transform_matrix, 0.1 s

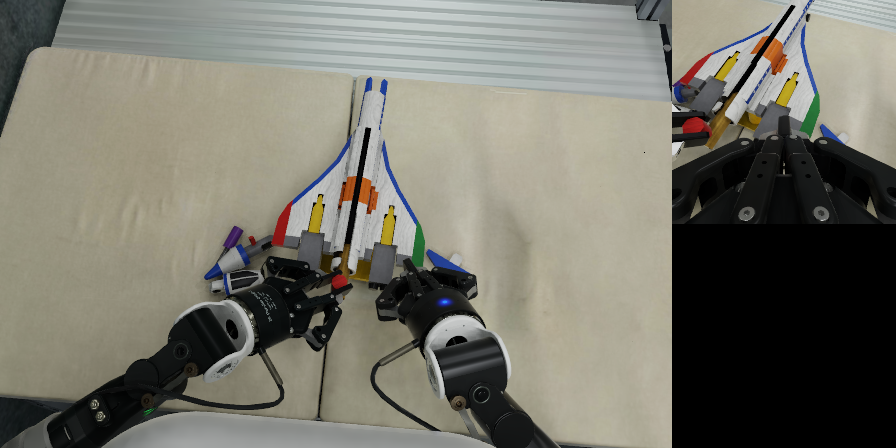R 376 -101 184, 70 24 -67, 33 -94 0, 0. L 357 -10 159, 53 -66 -53, 78 63 0, 21. Camera 98 -28 962, 39 3 -92, 8 -100 0
right matrix: 0.630 0.330 0.703 0.376 0.221 -0.944 0.244 -0.101 0.744 0.002 -0.668 0.184; gripper: 0.000
left matrix: -0.331 0.778 0.534 0.357 0.412 0.628 -0.660 -0.010 -0.849 0.002 -0.528 0.159; gripper: 0.021

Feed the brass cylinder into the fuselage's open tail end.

right matrix: 0.630 0.329 0.703 0.376 0.221 -0.944 0.244 -0.101 0.745 0.001 -0.668 0.184
left matrix: -0.329 0.778 0.535 0.364 0.411 0.628 -0.661 -0.010 -0.850 0.002 -0.527 0.159; gripper: 0.000
